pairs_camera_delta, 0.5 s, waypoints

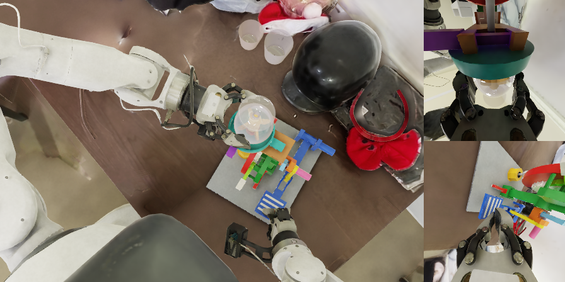R 139 158 1143, -12 -44 89, 8 -90 -43, 0. L 86 -33 965, 92 38 -9, 39 -91 16, 78. Camera 1264, 0 -17 -98

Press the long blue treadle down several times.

R: position x=-2 y=+13 z=+65 rotation rx=-0.2 ry=+0.0 rz=-0.1 | L: position x=+0 y=+0 z=+0 grip=-3
